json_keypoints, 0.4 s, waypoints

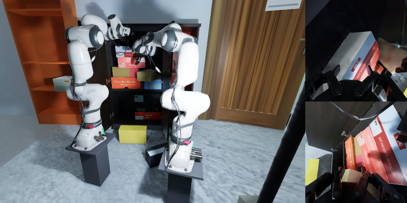R 606 208 828, 47 61 -64, 77 6 63, 57. L 684 314 978, 81 -3 -58, -43 -70 -56, 88. Camera -730 -333 921, 91 26 -33, 27 -96 1
{"right": {"points": [550.0, 135.2, 904.8, 576.7, 205.9, 804.0, 636.1, 210.7, 852.3]}, "left": {"points": [587.0, 317.6, 1047.9, 661.0, 275.7, 947.4, 707.9, 351.8, 1008.6]}}

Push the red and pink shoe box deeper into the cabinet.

{"right": {"points": [525.0, 86.2, 904.4, 557.3, 158.6, 806.6, 621.5, 133.6, 838.9]}, "left": {"points": [586.6, 256.6, 1043.6, 664.8, 232.6, 940.7, 677.5, 330.3, 983.6]}}
